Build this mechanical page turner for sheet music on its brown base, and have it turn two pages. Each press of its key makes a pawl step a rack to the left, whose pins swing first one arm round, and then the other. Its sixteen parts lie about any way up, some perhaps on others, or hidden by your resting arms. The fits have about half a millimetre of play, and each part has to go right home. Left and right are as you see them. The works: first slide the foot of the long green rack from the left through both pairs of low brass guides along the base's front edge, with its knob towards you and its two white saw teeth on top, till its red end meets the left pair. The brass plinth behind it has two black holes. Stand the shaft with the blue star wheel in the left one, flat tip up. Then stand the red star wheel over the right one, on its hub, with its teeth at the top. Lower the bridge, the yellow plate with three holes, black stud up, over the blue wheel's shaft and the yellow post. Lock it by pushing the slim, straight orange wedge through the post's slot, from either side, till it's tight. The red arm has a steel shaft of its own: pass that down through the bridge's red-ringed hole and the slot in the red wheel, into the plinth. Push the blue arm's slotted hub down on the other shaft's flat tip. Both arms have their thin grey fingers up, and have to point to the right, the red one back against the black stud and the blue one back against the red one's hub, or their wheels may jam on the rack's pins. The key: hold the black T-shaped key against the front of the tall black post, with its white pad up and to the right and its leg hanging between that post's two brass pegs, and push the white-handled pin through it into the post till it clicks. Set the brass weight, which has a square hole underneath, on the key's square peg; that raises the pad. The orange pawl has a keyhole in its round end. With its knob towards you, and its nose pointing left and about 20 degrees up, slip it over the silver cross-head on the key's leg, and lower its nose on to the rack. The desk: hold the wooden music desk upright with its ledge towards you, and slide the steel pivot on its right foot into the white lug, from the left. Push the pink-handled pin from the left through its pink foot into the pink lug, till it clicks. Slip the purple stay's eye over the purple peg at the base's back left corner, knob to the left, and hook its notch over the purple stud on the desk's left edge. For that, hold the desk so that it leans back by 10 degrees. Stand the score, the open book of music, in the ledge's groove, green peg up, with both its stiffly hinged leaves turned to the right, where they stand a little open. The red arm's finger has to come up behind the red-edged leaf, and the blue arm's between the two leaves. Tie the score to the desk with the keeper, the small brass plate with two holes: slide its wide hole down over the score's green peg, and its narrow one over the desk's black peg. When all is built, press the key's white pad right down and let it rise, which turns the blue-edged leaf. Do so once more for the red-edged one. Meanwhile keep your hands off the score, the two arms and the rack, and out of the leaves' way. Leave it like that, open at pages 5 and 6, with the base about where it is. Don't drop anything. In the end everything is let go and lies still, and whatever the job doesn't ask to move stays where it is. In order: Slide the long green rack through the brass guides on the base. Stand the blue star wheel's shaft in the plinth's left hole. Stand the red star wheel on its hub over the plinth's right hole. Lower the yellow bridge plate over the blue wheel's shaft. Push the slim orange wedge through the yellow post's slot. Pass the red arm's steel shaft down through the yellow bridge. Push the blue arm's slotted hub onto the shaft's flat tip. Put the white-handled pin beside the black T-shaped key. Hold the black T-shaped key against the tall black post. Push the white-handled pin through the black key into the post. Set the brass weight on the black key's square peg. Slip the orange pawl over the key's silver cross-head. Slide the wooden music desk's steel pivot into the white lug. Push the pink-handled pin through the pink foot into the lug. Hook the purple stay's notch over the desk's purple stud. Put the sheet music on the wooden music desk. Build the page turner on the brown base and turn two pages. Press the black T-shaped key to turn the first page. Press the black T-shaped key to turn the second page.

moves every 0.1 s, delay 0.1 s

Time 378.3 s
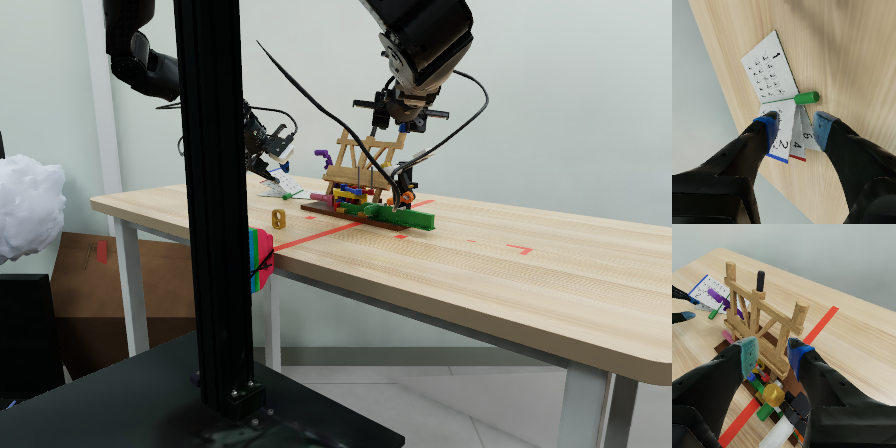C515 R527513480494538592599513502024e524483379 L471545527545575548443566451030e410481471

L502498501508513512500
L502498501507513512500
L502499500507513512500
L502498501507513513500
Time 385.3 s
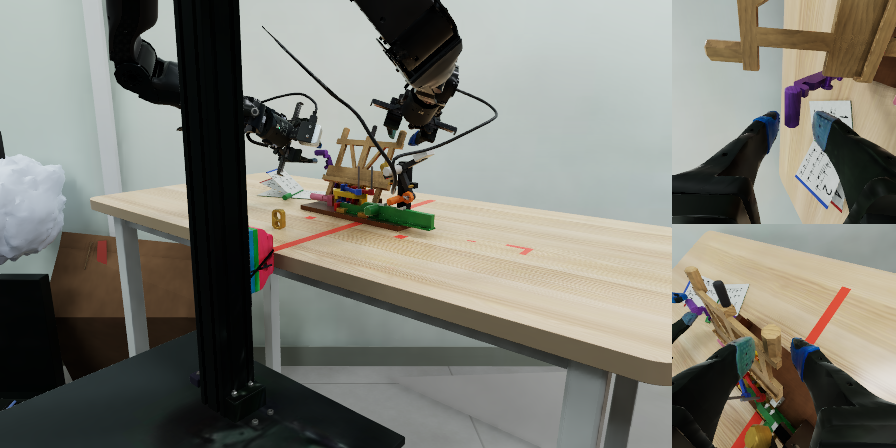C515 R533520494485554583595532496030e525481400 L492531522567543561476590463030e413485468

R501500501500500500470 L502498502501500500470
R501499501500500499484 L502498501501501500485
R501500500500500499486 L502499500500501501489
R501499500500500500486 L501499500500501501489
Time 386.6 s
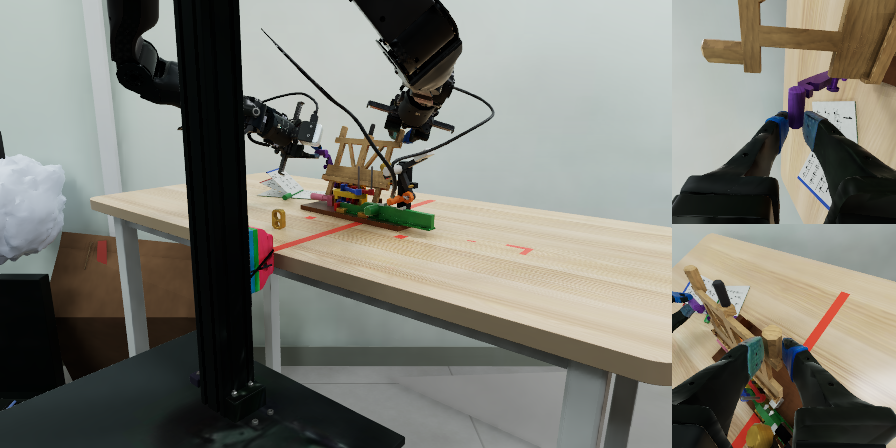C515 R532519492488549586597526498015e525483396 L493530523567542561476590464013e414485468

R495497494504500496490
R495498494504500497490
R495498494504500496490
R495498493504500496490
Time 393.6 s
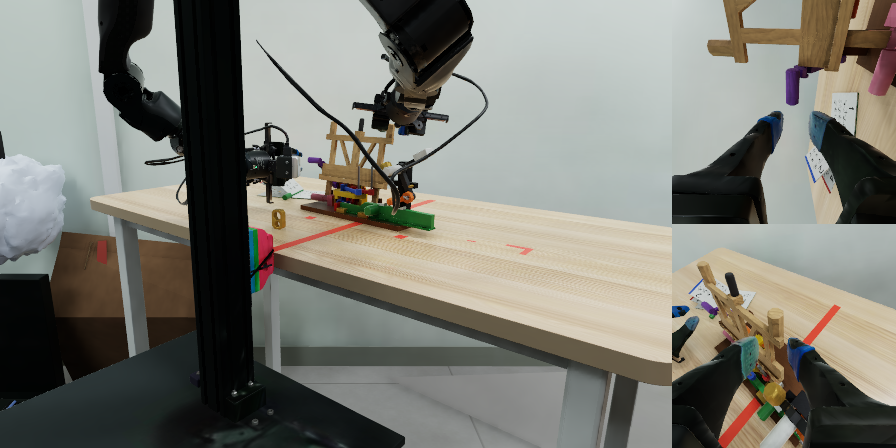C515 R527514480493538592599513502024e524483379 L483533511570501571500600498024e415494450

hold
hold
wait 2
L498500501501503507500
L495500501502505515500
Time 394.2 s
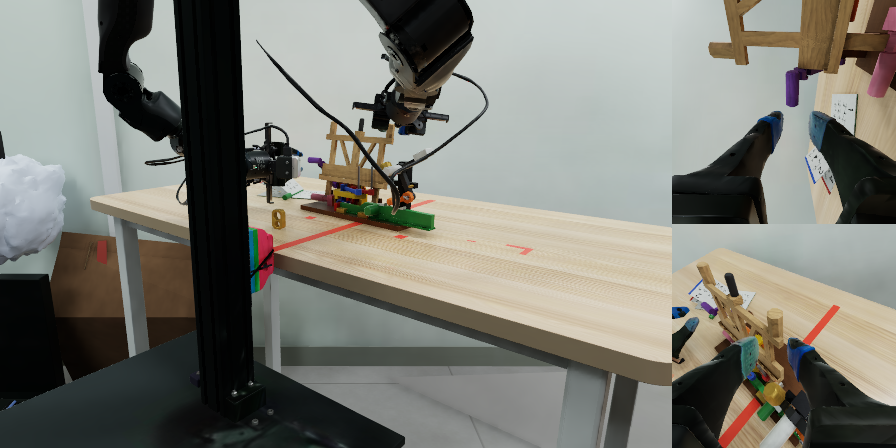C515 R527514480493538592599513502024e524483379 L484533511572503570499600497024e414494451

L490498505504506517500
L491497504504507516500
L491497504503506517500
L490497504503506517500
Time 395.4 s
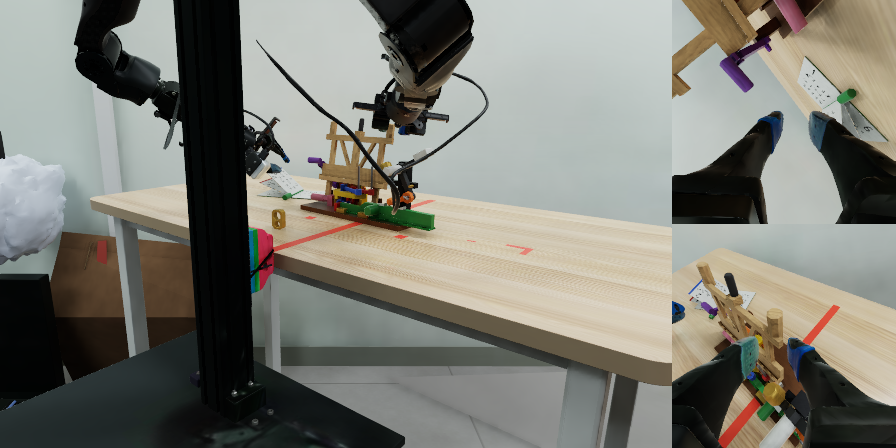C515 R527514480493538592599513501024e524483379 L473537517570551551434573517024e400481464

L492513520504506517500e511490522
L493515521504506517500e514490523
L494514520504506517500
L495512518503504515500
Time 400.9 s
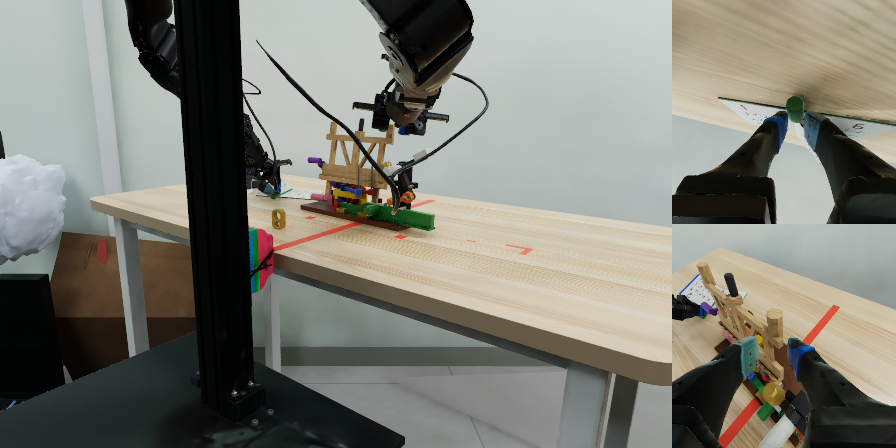C515 R527514480493538592599513501024e524483379 L465556535536580547409520537015e422478478

L495500500500498499490
L492500501
L492501501500498499490
L493500501500497499490
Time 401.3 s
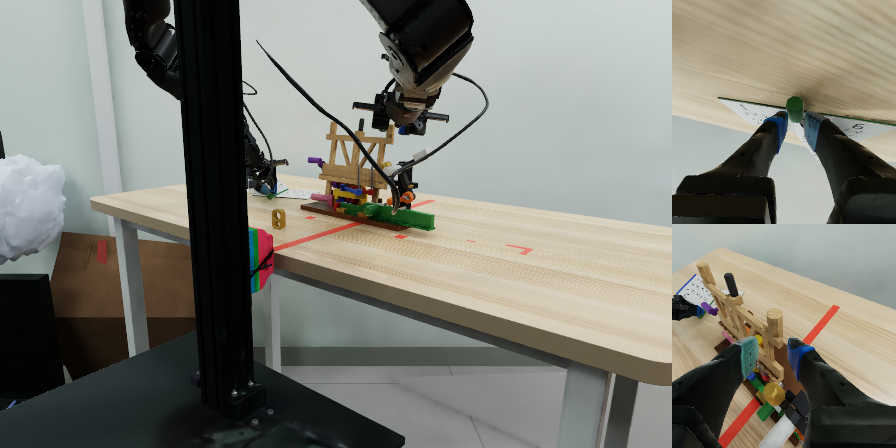C515 R527514480493538592599513501024e524483379 L463557535536580548408520535015e420477478

L495501501
hold
hold
hold
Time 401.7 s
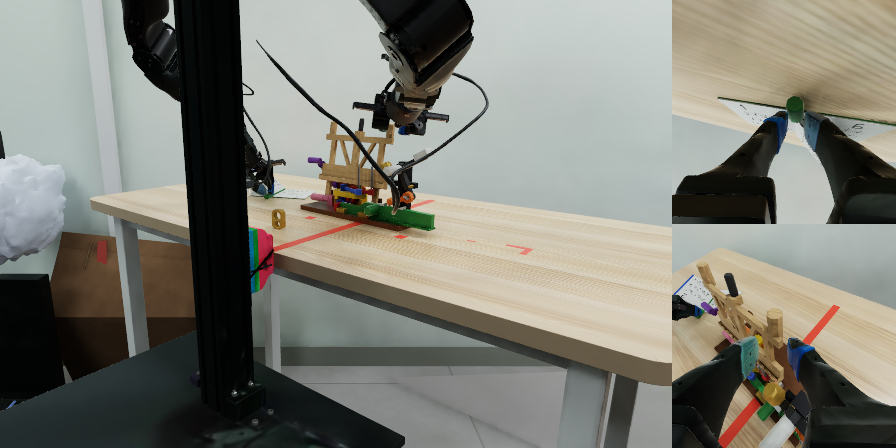C515 R527514480493538592599513501024e524483379 L461557536535580549408520534015e419477478

hold
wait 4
L500500500500500500514
L500500500500500500509
L500500500500500500506
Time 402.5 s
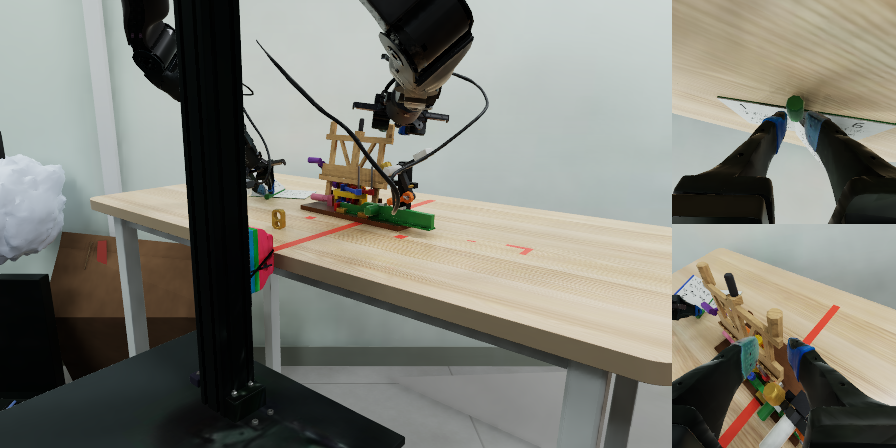C515 R527514480493538592599513501024e524483379 L461557536535580549408521533024e420478478

hold
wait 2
L501501499500498506500
L503502499501495511500
L506501499502495513500
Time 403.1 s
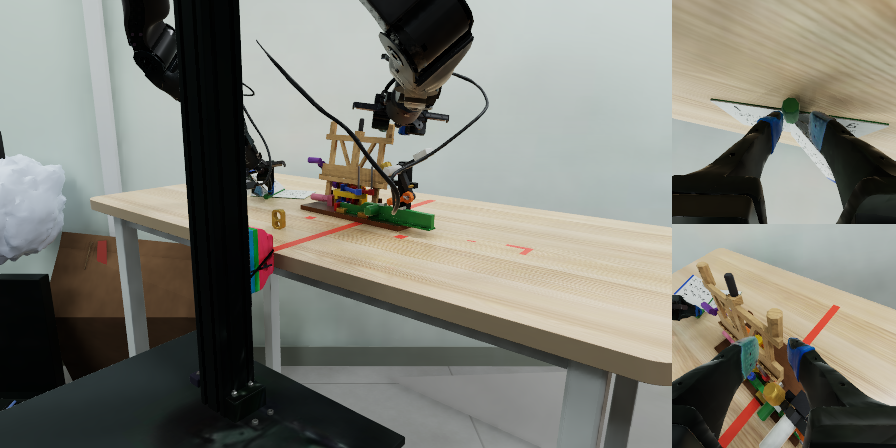C515 R527514480493538592599513501024e524483379 L459558536526582551405513527024e421478478

L507501499502495513500
L504499500501497507477
L503498501501500502477
L499498502501501501487
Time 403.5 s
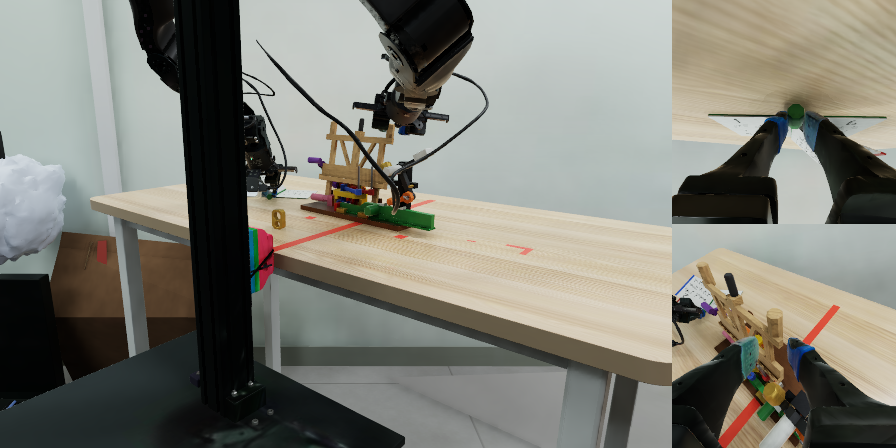C515 R527514480493538592599513501024e524483379 L462558535515583553403503524014e426479478

L499499502500501501487
L499499502500500501487
L499498502
L500499502
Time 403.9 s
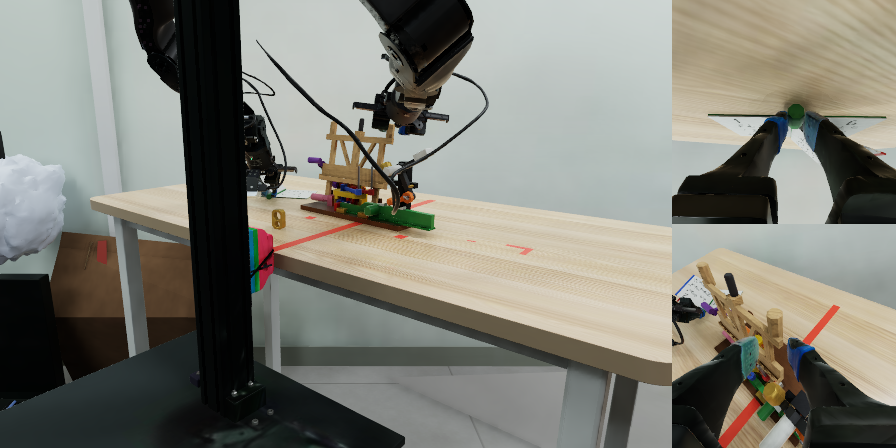C515 R527514480493538592599513501024e524483379 L462558535515584553403502524014e426479478

hold
hold
hold
hold
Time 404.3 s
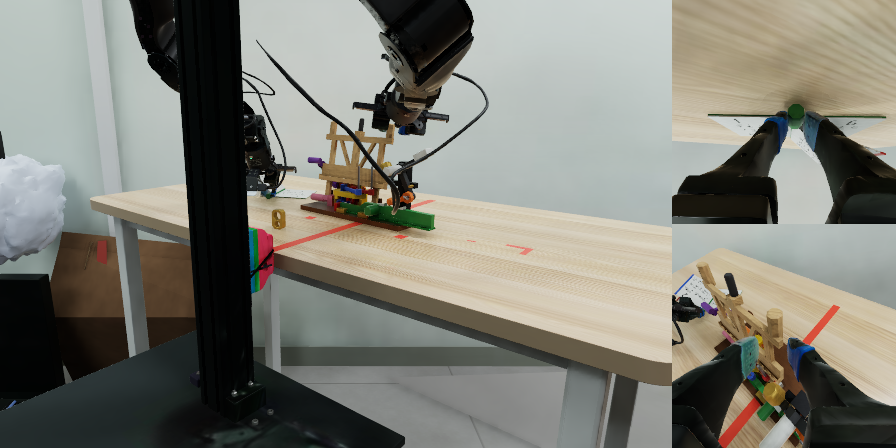C515 R527514480493538592599513501024e524483379 L462558536514583553403502523014e424478479

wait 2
L498489497
L495479495
L493475493
L494476490
L494477490
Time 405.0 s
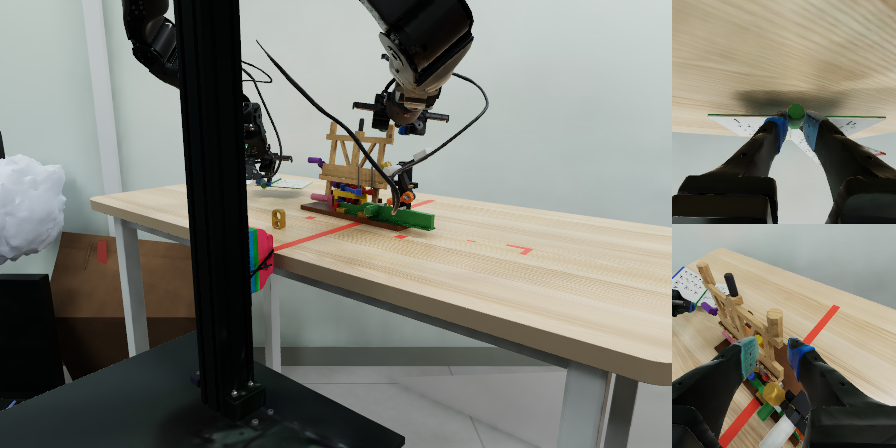C515 R527514480493538592599513501024e524483379 L459549534513583554403500524014e417473480

L492476491
L495486494
L499496496
L501501497
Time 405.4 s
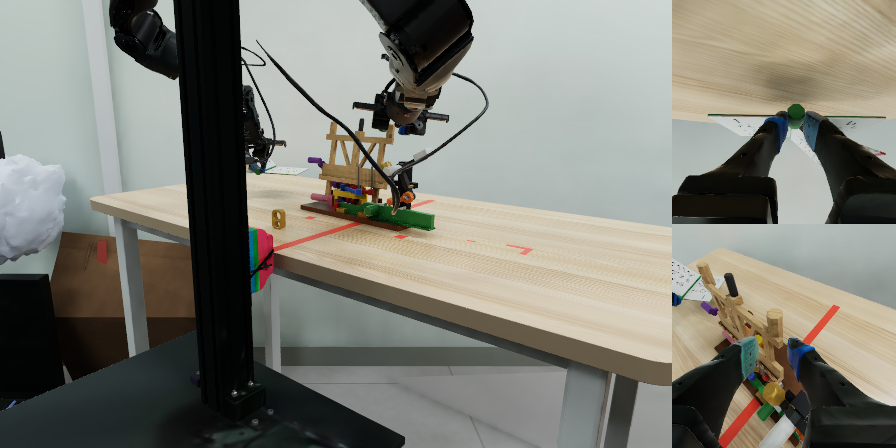C515 R527514480493538592599513501024e524483379 L456543532514583554403500524014e410469481

L501501498
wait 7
R499498493 L504496497498494495490
R498497486 L507493495495488490490
R496499483 L510490495495487488490
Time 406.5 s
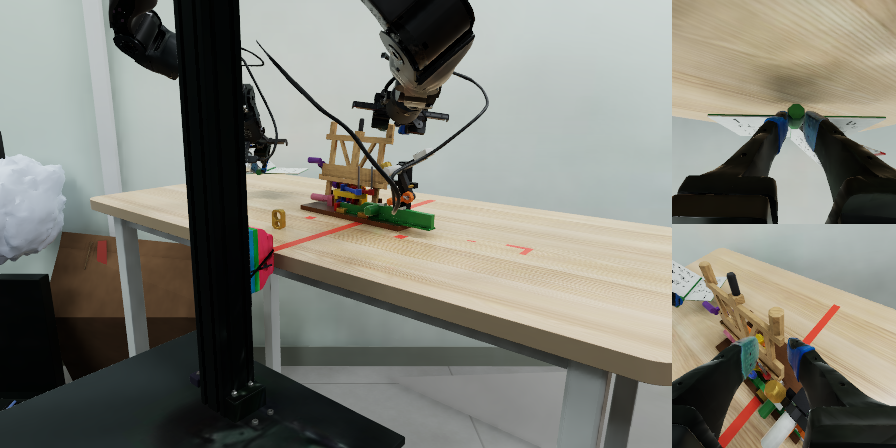C515 R527514478493538592599513502024e524482378 L458542531515584552402506518014e410470481

R493500484 L508489496495486489490
R490500485500501501500 L507488496495486489490
R489501486 L507487497495486489490
R481502482500501501540 L506486498496487490490
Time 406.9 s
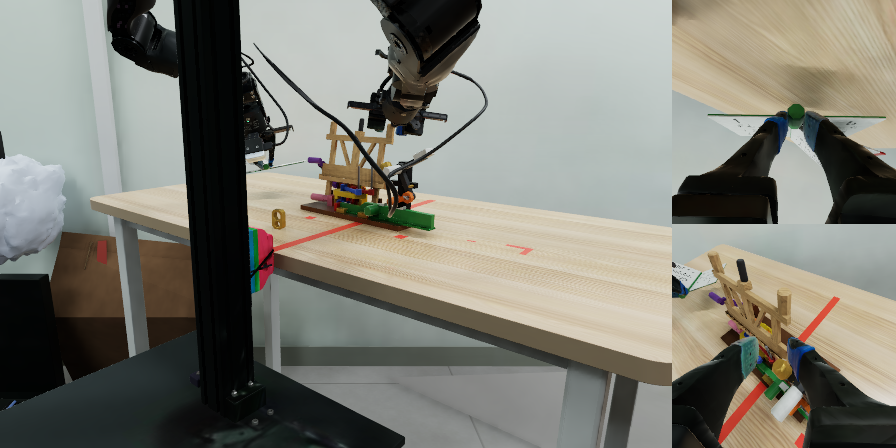C515 R524514471494539592599514500024e524480370 L462539527520587546404526492014e409470480

R476503476500502501540 L507484501498488491490
R478503480500501501540 L504488501498492494490
R477511485499500501537 L504489500498493494490
R475518488499501501524 L504487500498490493490
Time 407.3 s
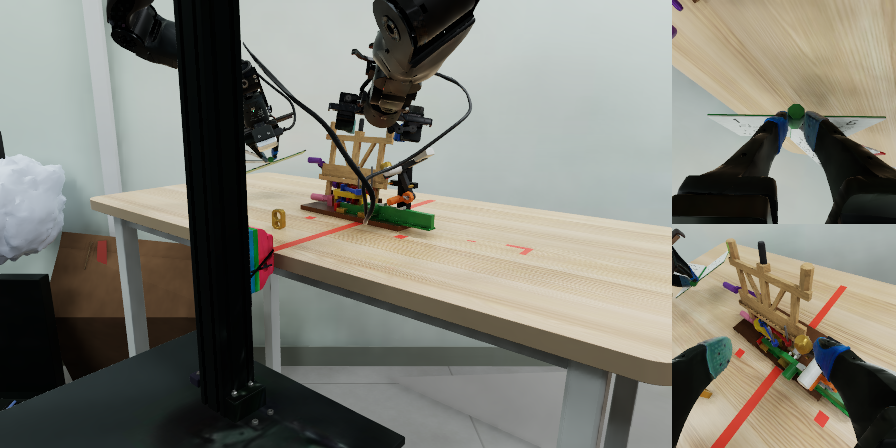C515 R517515464497538592599515498077e521479364 L464535526522587544409535478014e408466482

R474521488499501502509 L504488500498491493490
R476523495 L505485501498490492490
R480529500500501502500 L505483500496486490490
R483527499e482515505 L507482497495486488490
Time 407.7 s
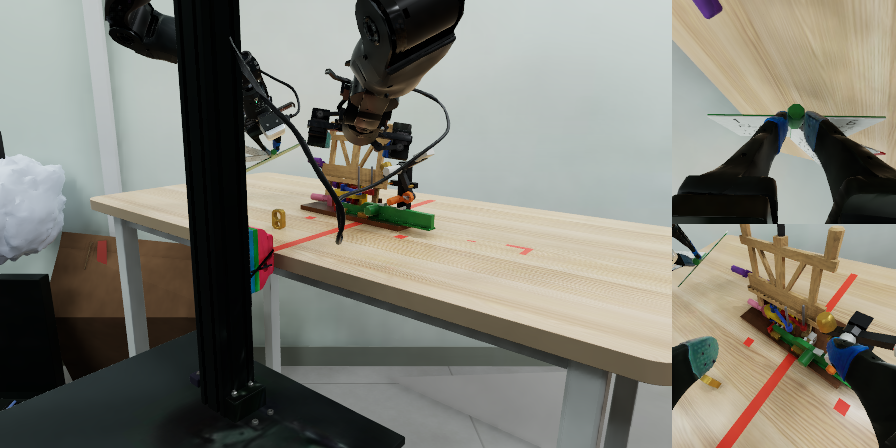C515 R508525462498538592599515496093e516482363 L466529525526586543420544460014e407465482

R485521497498501502500 L506483497495486489490
R492511498 L505482497495485489490e495491502
R497503500 L506482497495485489490e495489503
L505480499497486490490
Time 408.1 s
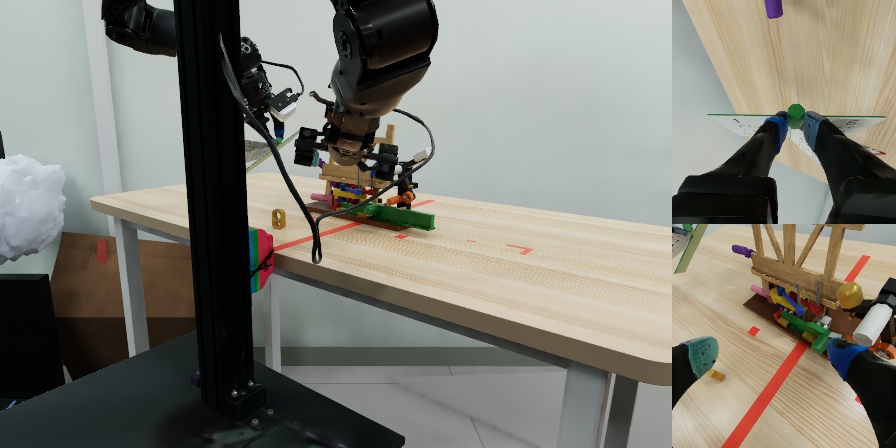C515 R505530460498540592598517495093e513485364 L469523522530586540438550439014e405464481

L507480498496486489490
L508480498496486488490
R498500500 L507482497495485489490
L506483496495485489490
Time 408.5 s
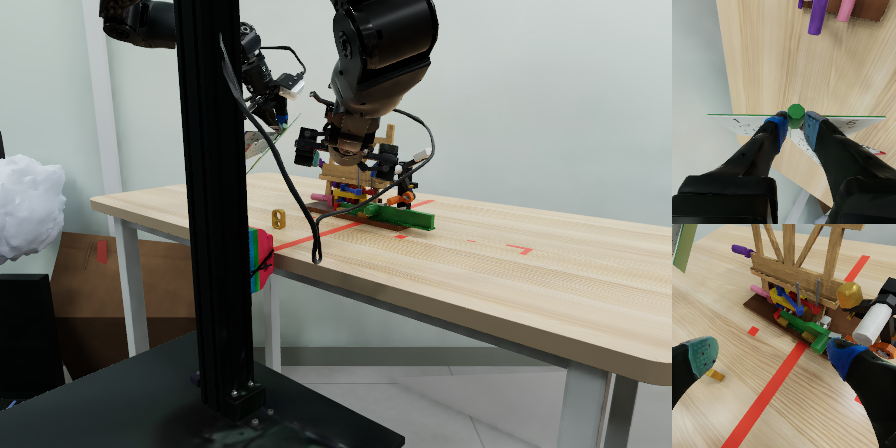C515 R504530460498540592598517495093e513485364 L472517520536584541458554427014e404462481

L507483496495486489490e497494501
L507484496495486489490e498495501
L508482497496485489490
L509483495495485489490
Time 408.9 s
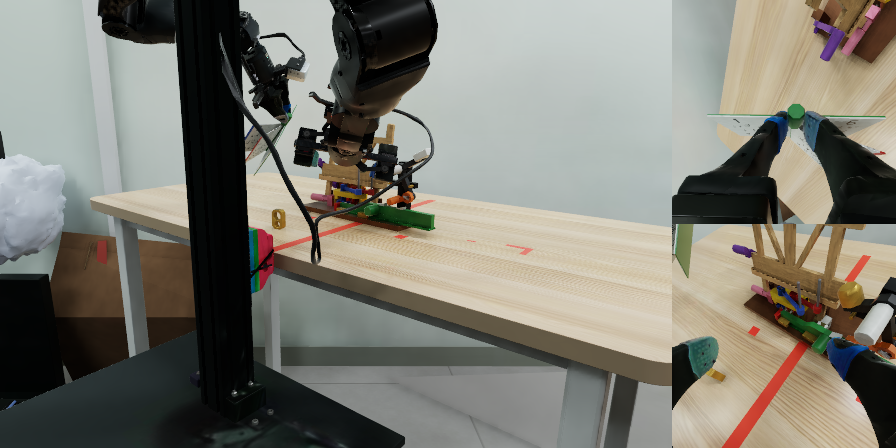C515 R504530460498540592598517495093e512485364 L476510518541581542487551415014e403461481

L510484495495486489490
L511486494495486488490
L512486492494486488490
L512487491494486489490
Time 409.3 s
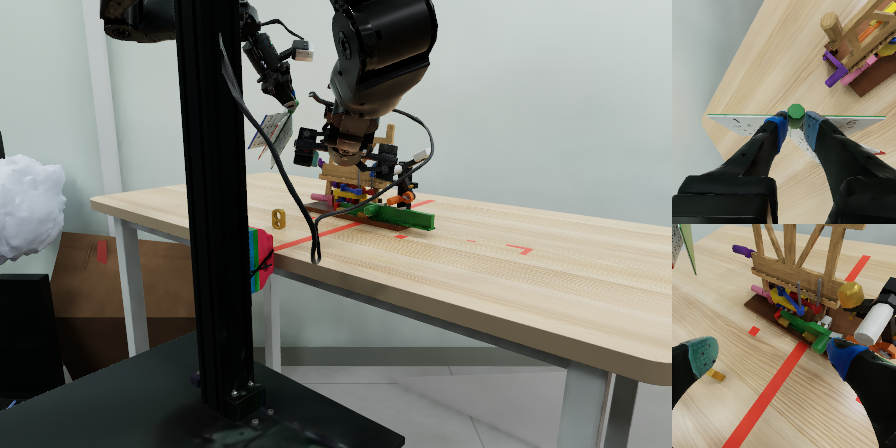C515 R504530461498540592598517495093e512485364 L480504515544577545514544411014e404463481

L513488492494486489490
L513489491494486488490
L513490492494486488490
L513491491494486489490
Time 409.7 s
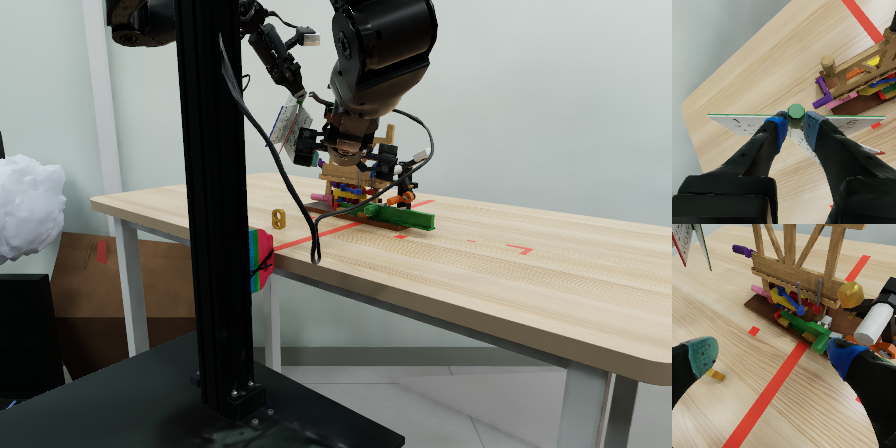C515 R504530460498540592598517495093e512485364 L484499513547574549536534413014e406465481

L514491491494486489490
L515492491494486488490
L514492492494486488490
L514494491494486489490e518521493
